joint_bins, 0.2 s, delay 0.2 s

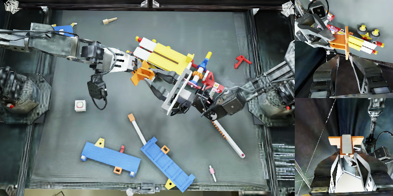R joints 21 6 40 61 -65 146, 0 -2 228, 51 86 -1, -86 51 5, 26. L joints -4 -14 20 18 45 98, 26 42 254, 17 -63 -76, 39 75 -53, 21. Camera -362 5 993, 35 0 -93, 1 -100 0

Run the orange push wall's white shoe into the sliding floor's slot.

128 128 128 128 128 128 0 128 128 128 128 128 128 89
